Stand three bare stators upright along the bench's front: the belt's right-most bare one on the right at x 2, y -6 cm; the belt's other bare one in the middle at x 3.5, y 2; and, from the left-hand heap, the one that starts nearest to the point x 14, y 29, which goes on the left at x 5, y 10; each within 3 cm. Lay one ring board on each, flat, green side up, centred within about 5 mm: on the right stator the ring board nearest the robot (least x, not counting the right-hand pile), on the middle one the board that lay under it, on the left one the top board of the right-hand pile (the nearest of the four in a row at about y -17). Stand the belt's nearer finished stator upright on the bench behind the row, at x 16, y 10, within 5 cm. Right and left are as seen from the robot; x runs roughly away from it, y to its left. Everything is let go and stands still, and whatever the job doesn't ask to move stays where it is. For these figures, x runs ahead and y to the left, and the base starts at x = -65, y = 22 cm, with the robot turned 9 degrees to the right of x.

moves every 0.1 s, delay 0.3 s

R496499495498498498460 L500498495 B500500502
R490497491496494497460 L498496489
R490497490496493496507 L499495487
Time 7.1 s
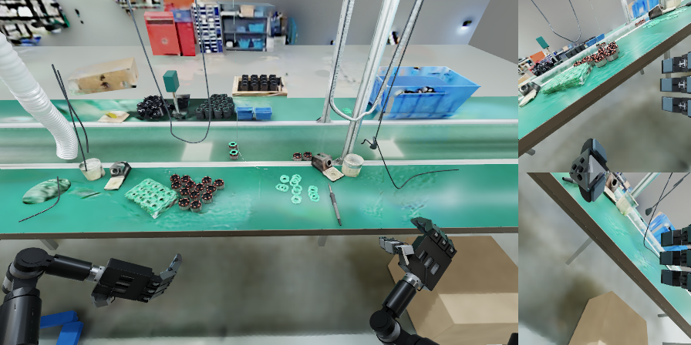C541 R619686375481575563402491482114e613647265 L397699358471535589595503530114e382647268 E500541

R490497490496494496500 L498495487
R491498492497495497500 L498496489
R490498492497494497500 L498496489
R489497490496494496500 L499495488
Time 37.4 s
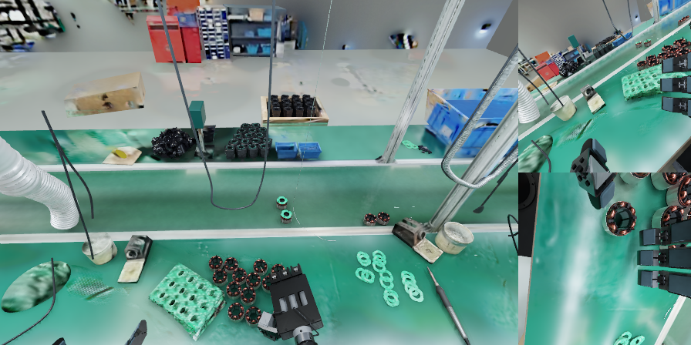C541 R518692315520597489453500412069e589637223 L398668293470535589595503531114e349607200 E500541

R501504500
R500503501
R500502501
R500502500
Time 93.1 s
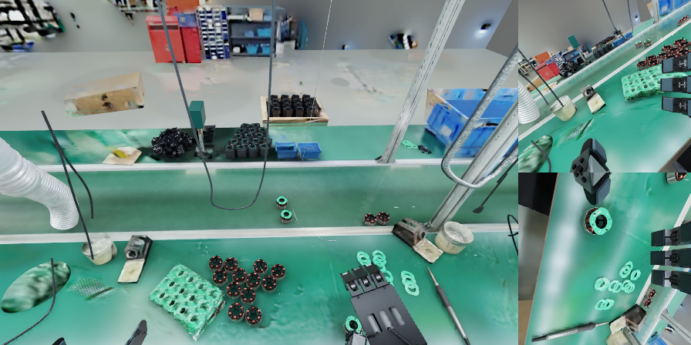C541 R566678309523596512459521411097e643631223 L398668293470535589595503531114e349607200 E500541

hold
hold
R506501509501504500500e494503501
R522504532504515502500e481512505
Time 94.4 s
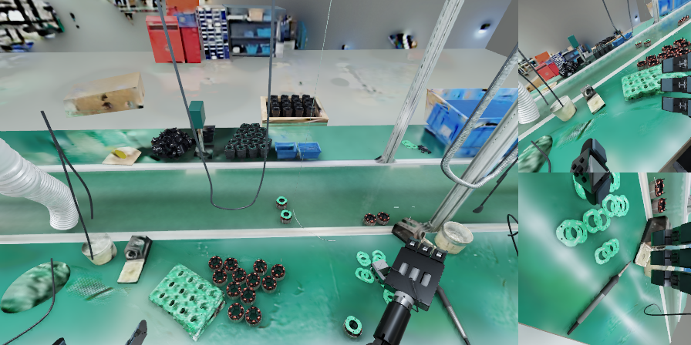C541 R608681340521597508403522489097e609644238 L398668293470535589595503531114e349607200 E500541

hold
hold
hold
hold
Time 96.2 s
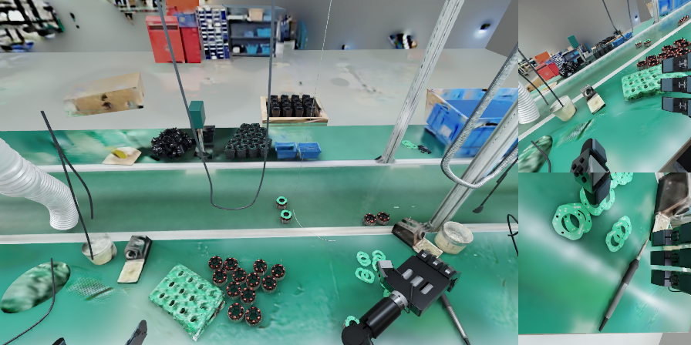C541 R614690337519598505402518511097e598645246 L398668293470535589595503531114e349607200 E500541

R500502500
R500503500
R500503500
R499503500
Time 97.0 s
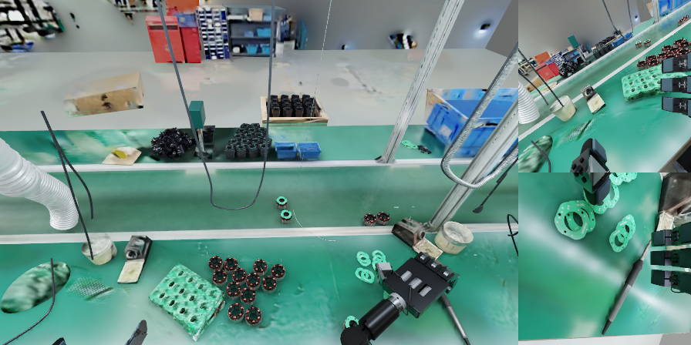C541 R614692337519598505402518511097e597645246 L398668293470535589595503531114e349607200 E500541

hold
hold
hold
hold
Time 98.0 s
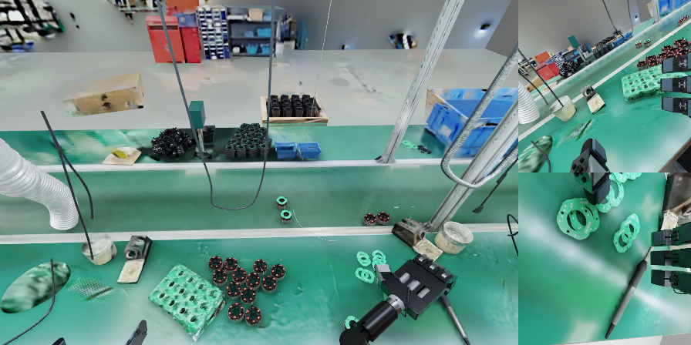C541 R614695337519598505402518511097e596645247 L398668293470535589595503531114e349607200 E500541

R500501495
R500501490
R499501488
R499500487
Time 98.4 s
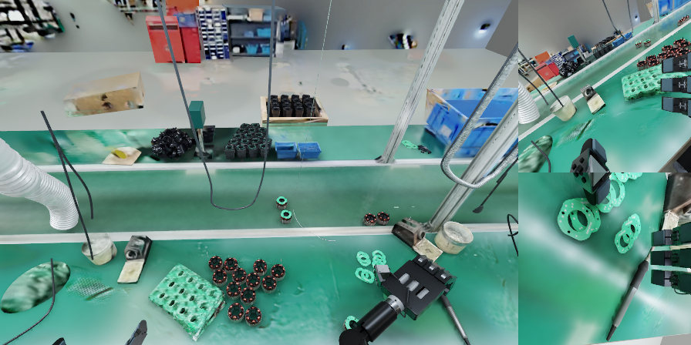C541 R614695337519598506402518511097e596645247 L398668293470535589595503531114e349607200 E500541

R500500487
R500501487
R500501487
R500500487
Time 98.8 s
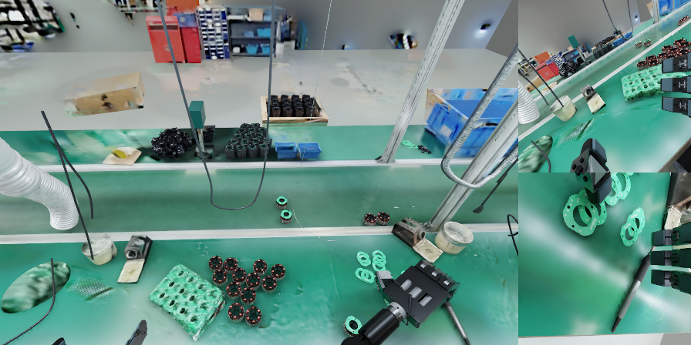C541 R614696332519598505402518511097e597644244 L398668293470535589595503531114e349607200 E500541

R500497493
R500494499
R500495507500497500500
R499498513500495500500
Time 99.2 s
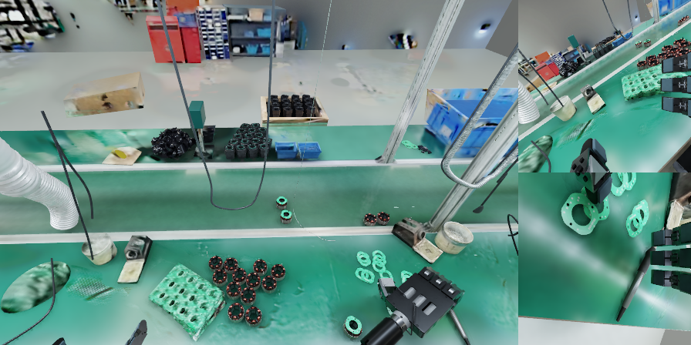C541 R613696327519598505402518511097e598644240 L398668293470535589595503531114e349607200 E500541

R500499514500495500500
R500499514500495500500
R500499514500495500500
R500499512500495500500
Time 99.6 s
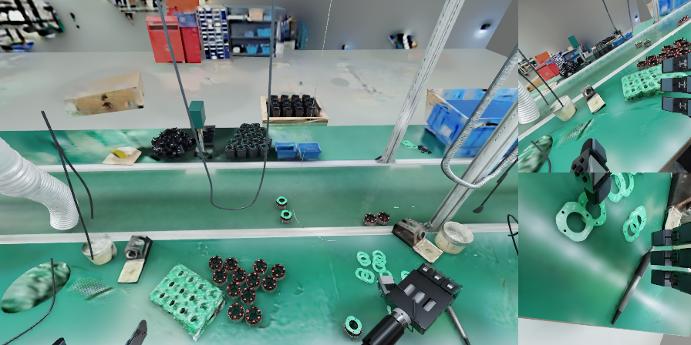C541 R613694330518598505402518507097e600644240 L398668293470535589595503531114e349607200 E500541

R500499511500496500500
R497500505500491500500
R495500500500486500500
R495500497500484499500
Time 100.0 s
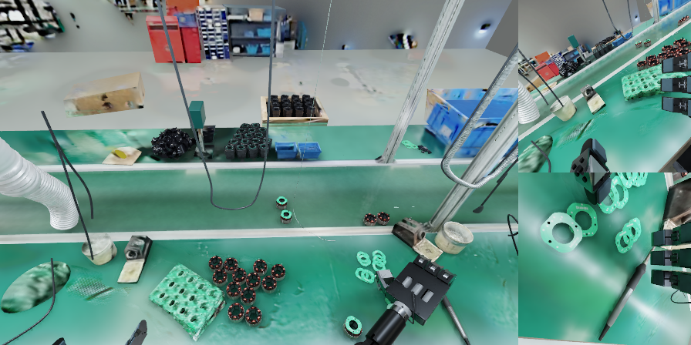C541 R613694336517598507402517499097e604644240 L398668293470535589595503531114e349607200 E500541

R495501496500483499500
R495501496500484500500
R495501497500486500500
R497501499500490499500
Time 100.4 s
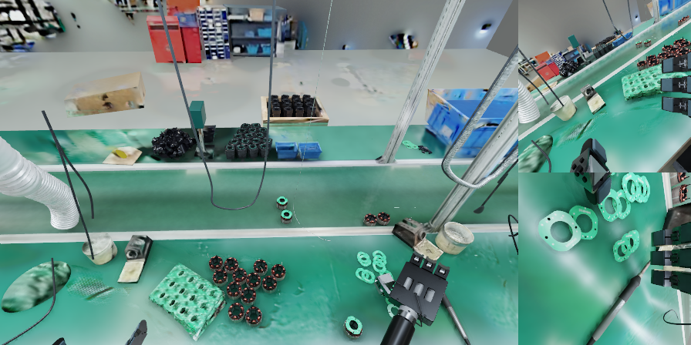C541 R610694336516598510404517480097e614643236 L398668293470535589595503531114e349607200 E500541

R498500499500491499500
R497500498500491500500
R496501498500491500500
R497501498500493500500
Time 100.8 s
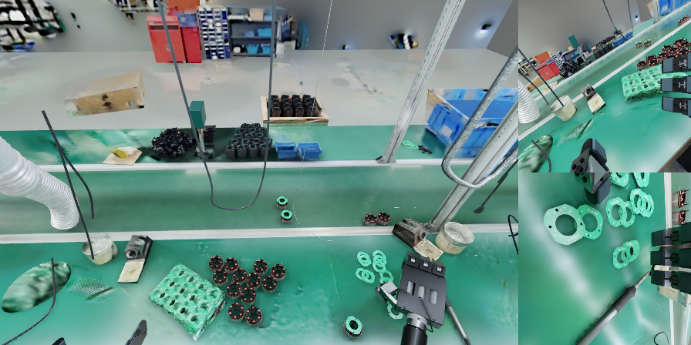C541 R608694335513598513409518462097e625641232 L398668293470535589595503531114e349607200 E500541

R498500499500494499500
R498500499500494499500
R498500499500494500500
R498500498499495500500
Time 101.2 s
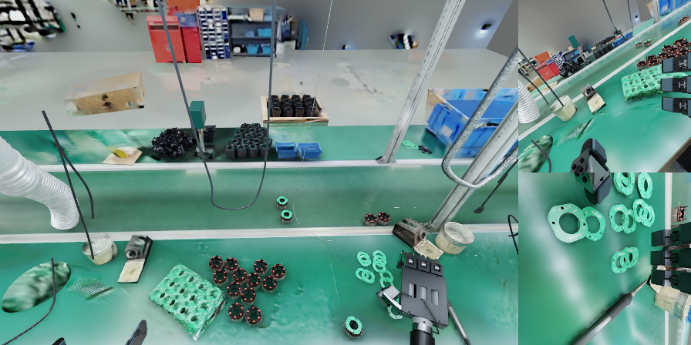C541 R607694335512598515414518452097e632639231 L398668293470535589595503531114e349607200 E500541

R498500499500495500500
R497500499500495500500
R498500499500495499500
R498501499500495500500
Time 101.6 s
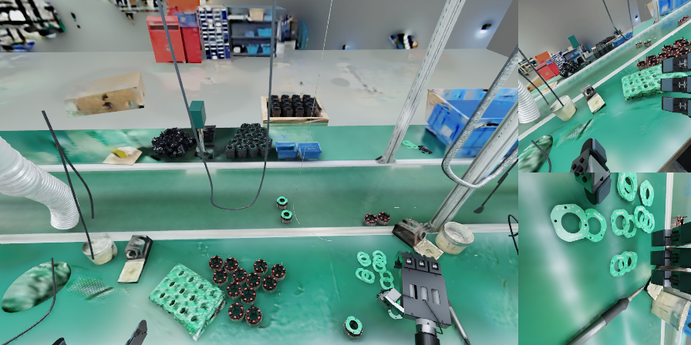C541 R606694334510598516418517445097e637637231 L398668293470535589595503531114e349607200 E500541

R498501499500496500500
R498500499500496499500
R498500499500495500500
R498500499500495500500
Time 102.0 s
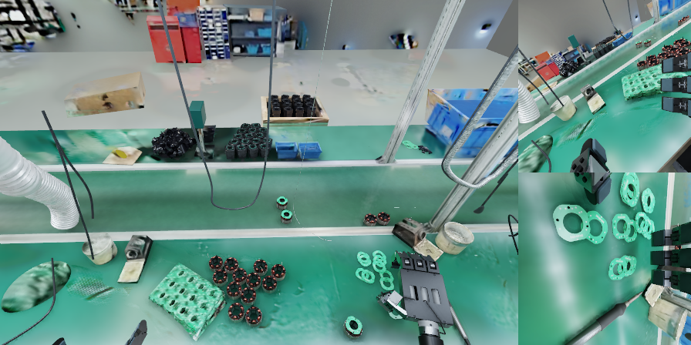C541 R605694334509598517422518439097e641635232 L398668293470535589595503531114e349607200 E500541

R499500499500495499500
R499500499
hold
hold
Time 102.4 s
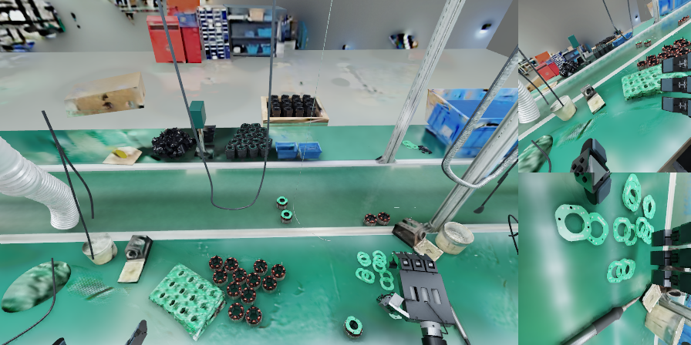C541 R604694334508598517427518434097e644634233 L398668293470535589595503531114e349607200 E500541

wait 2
R500503500
R501506499
R501505499
R501503500
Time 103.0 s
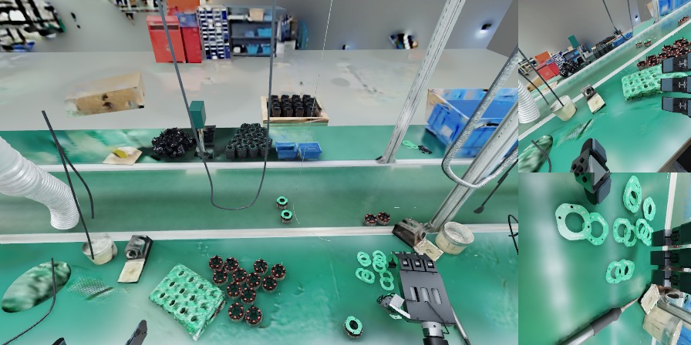C541 R603694333508598517428518433097e645634233 L398668293470535589595503531114e349607200 E500541

R500502500
R500502500
R504501496
R508501492
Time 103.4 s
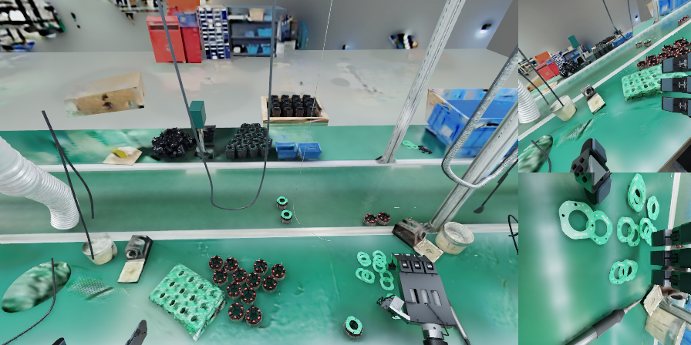C541 R604696333509598517428518432097e645634233 L398668293470535589595503531114e349607200 E500541

R510500491
R511500490
R511500490
R510500491
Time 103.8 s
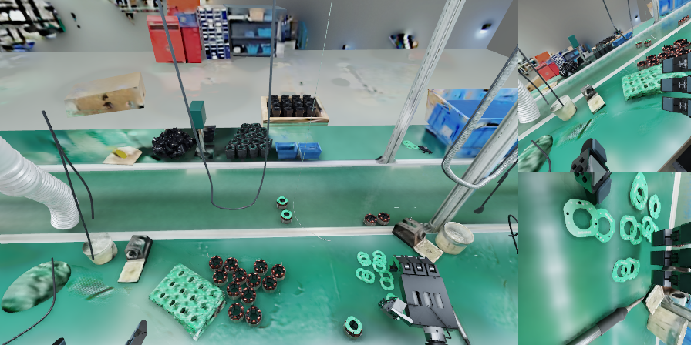C541 R605696331508598518428518433097e646633232 L398668293470535589595503531114e349607200 E500541

R506501495
R505501495
R507500494
R508500493
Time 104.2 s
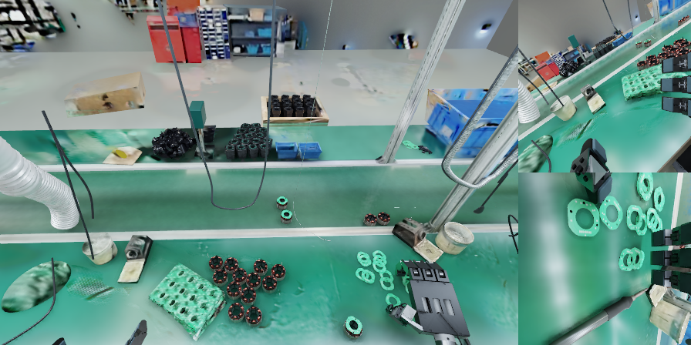C541 R609696328508598518428518433097e649631231 L398668293470535589595503531114e349607200 E500541

R507500494
R506500495
R505500496
R504501496
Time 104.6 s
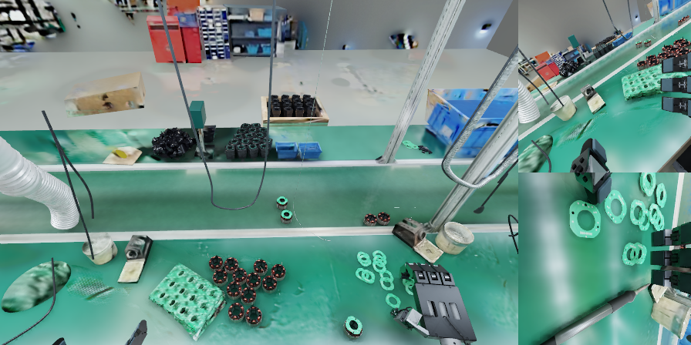C541 R612696325508598518428518433097e650629230 L398668293470535589595503531114e349607200 E500541

R504501496
R504500497
R504500497
R503500497
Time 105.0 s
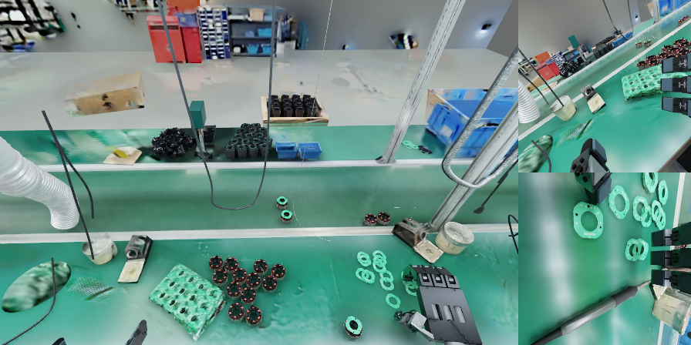C541 R613696323508598518428518433097e651628229 L398668293470535589595503531114e349607200 E500541

R503500497
R503500497
R503500498
R502500498
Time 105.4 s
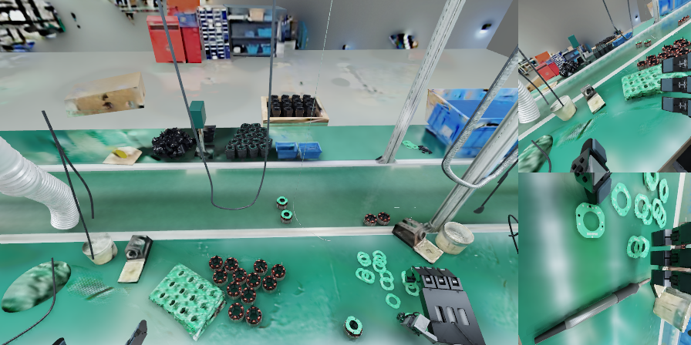C541 R615696322508598518428518433097e652627228 L398668293470535589595503531114e349607200 E500541

R502500498
R503500498
R503500498
R502501498
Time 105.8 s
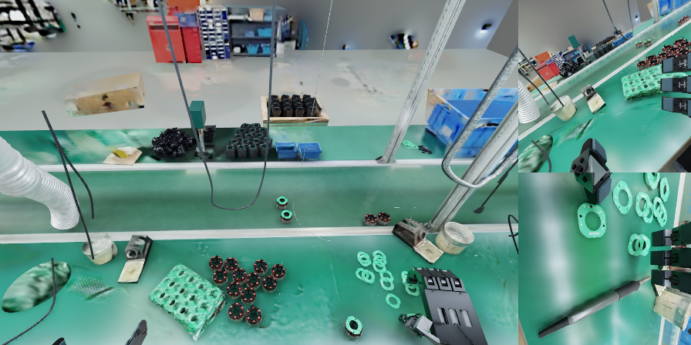C541 R616696321508598518428518433097e653627228 L398668293470535589595503531114e349607200 E500541

R502500498
R502500498
R503501498
R502500498
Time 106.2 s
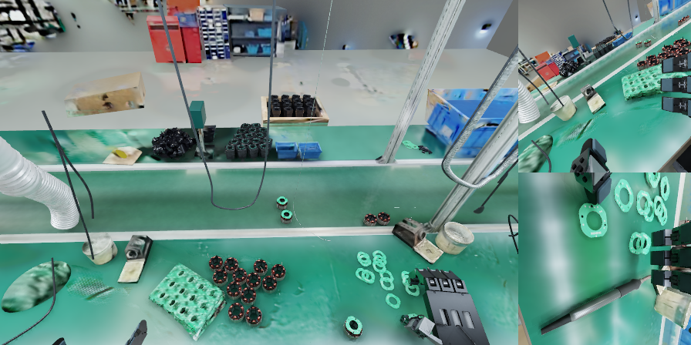C541 R616696321508598518428518433097e653626228 L398668293470535589595503531114e349607200 E500541

R502500498
hold
hold
hold
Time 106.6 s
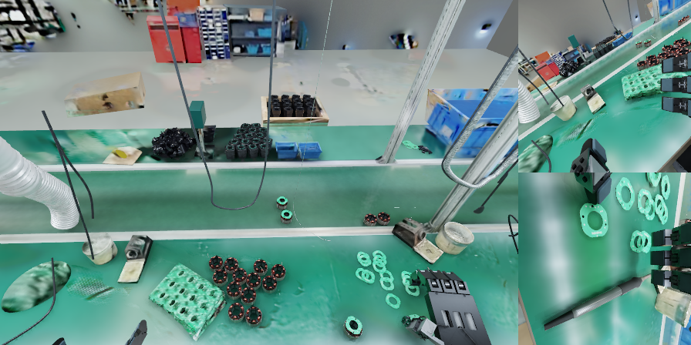C541 R617696320508598518428518433097e654626228 L398668293470535589595503531114e349607200 E500541

hold
R498497502
R497493504
R501495507500506500500
R505499510500511501500
R505500511500512501500
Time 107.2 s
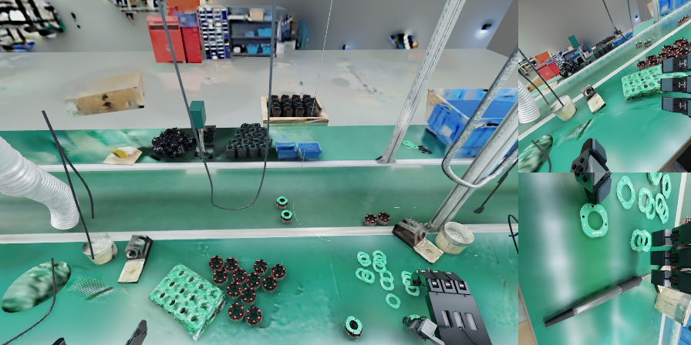C541 R617696320509598518428518433097e653626227 L398668293470535589595503531114e349607200 E500541

R506500511500512500500
R503502506500506501500
R500504502
R500504500
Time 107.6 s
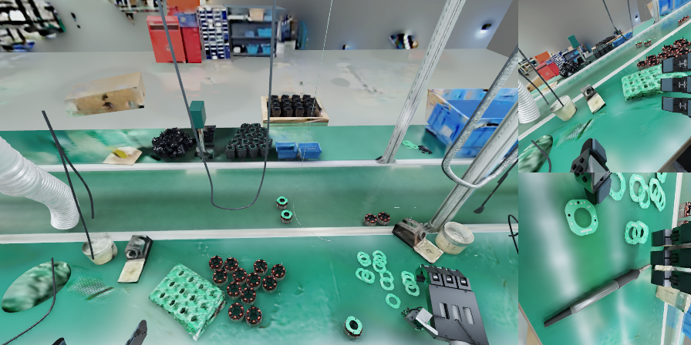C541 R620695324511598516420518443097e649629227 L398668293470535589595503531114e349607200 E500541

R500504500
R503503496
R506501493
R505500494
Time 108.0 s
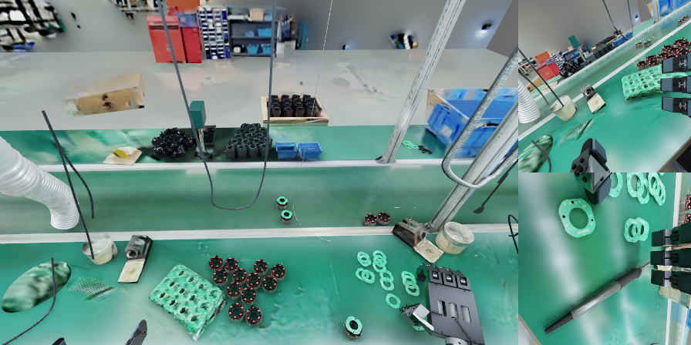C541 R620696325511598515418518446097e646631227 L398668293470535589595503531114e349607200 E500541

R504500494
R505500493
R505500493
R504500494
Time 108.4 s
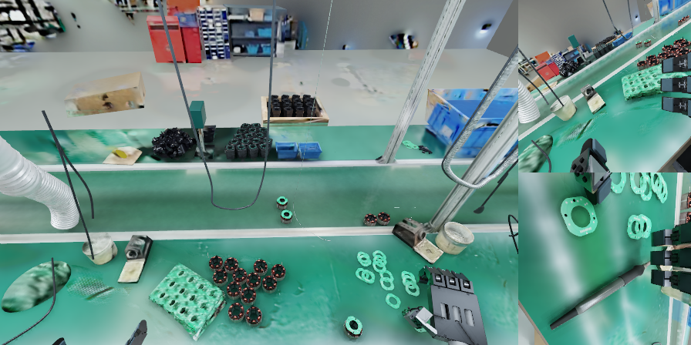C541 R621696323510598516417517446097e647630226 L398668293470535589595503531114e349607200 E500541

R503500495
R504500495
R503500497
R502500497
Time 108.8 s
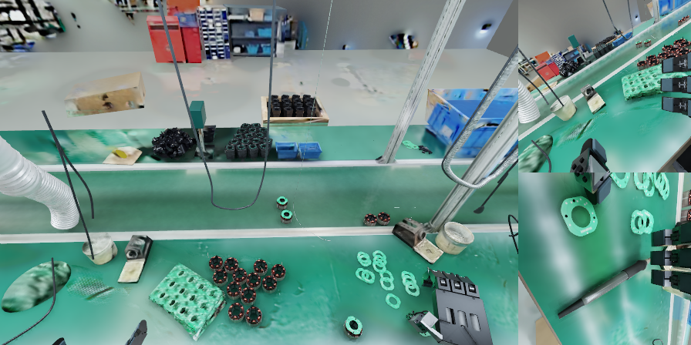C541 R623696320510598516417517447097e648629225 L398668293470535589595503531114e349607200 E500541

R503500496
R503500497
R502500497
R502500497
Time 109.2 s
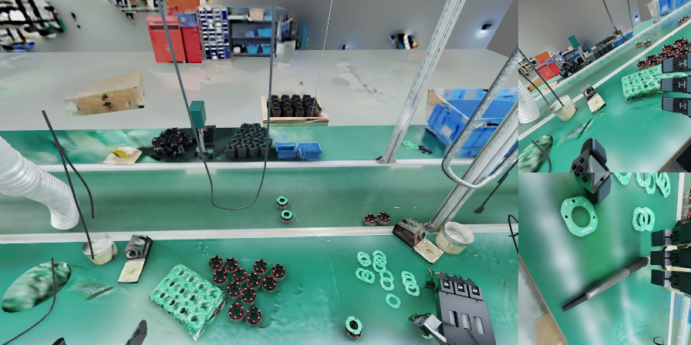C541 R624696319510598516417517446097e649628225 L398668293470535589595503531114e349607200 E500541

R502500497
R502500498
R502500498
R501500498
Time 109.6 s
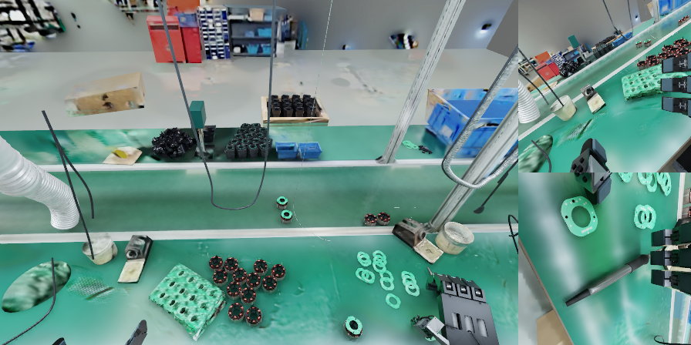C541 R625696318510598516417517446097e649627224 L398668293470535589595503531114e349607200 E500541

R501500498
R502501497
R502501497
R502500498
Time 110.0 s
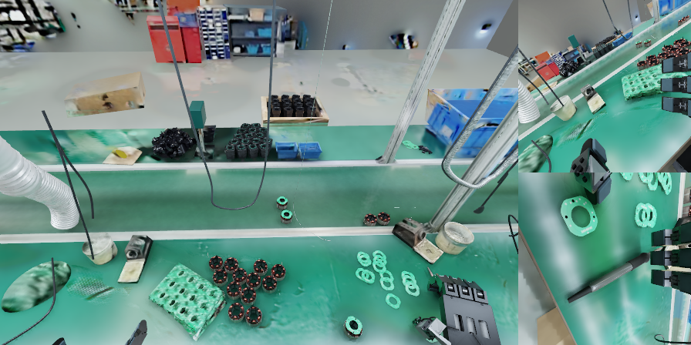C541 R626696317510598516417517446097e650627224 L398668293470535589595503531114e349607200 E500541

R502500498
R502500498
hold
hold
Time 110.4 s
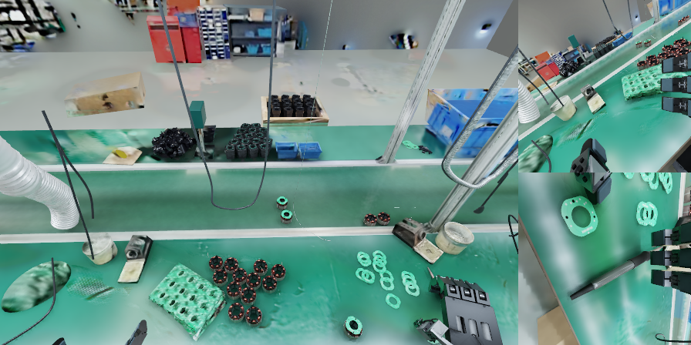C541 R627696316510598516417517446097e650627223 L398668293470535589595503531114e349607200 E500541

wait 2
R502500497500501500500
R504500495
R505500493
R506500493
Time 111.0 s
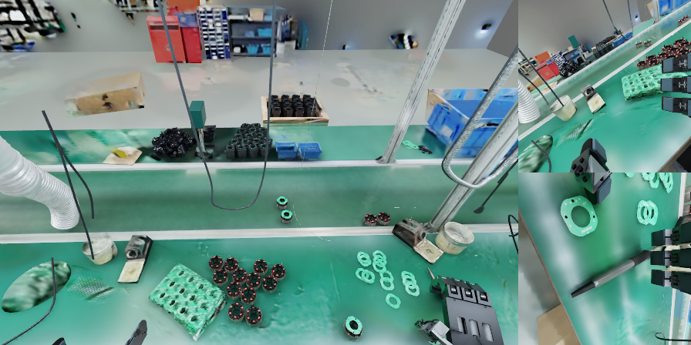C541 R627696315511598516417517447097e650626223 L398668293470535589595503531114e349607200 E500541

R506500493
R505500493
R504501494
R504500495
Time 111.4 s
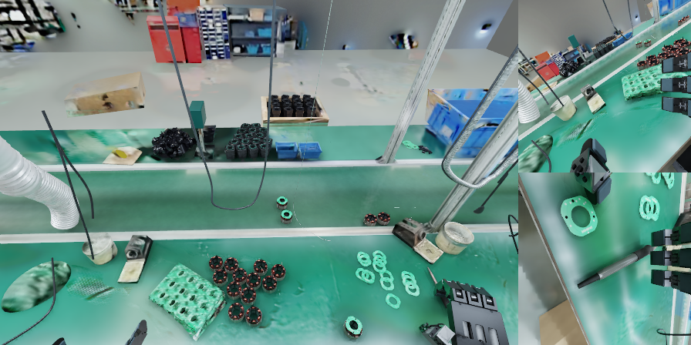C541 R629696313511598516417517447097e651625222 L398668293470535589595503531114e349607200 E500541

R503500496
R502500496
R503500496
R503500497
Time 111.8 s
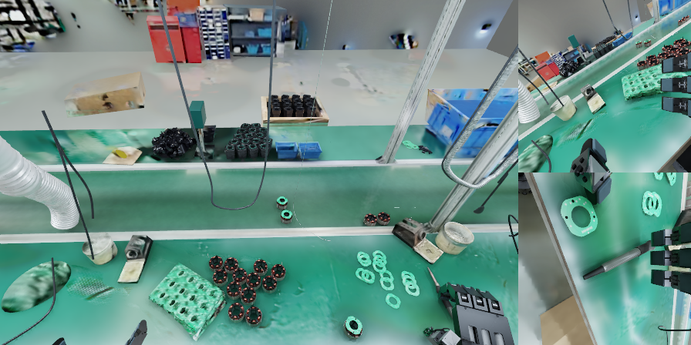C541 R631696310511598516417517447097e652624221 L398668293470535589595503531114e349607200 E500541

R502500497
R502500497
R502500497
R502500498
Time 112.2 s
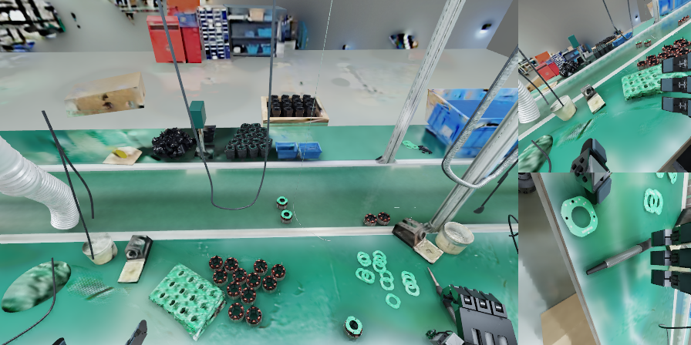C541 R632696309511598516417517447097e653623221 L398668293470535589595503531114e349607200 E500541

R502500498
R502501497
R502500497
R501500498
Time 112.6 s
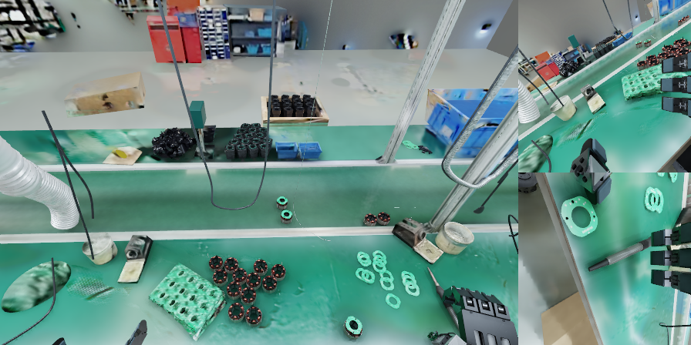C541 R633696308511598516417517447097e653623220 L398668293470535589595503531114e349607200 E500541

R501500498
R502500497
R502500497
R502500498
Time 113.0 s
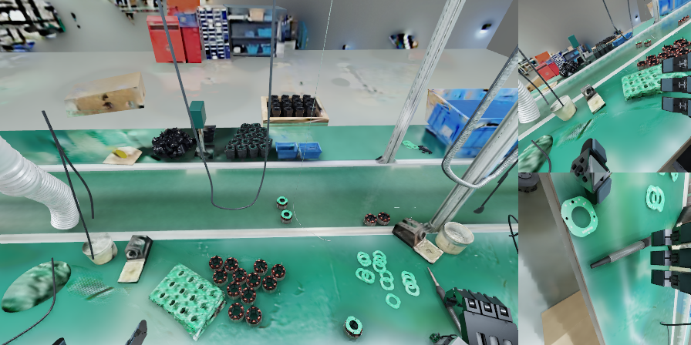C541 R633696307511598516417517447097e653622220 L398668293470535589595503531114e349607200 E500541

R501500498
hold
hold
hold
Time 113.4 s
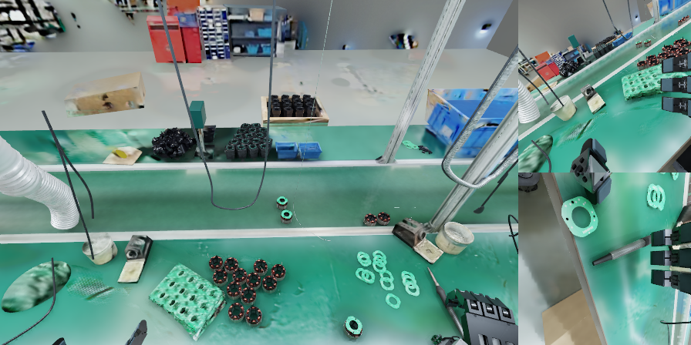C541 R634696306511598516417517447097e654622220 L398668293470535589595503531114e349607200 E500541

hold
R500494500
R501488500
R501493500
R497497504500501500500
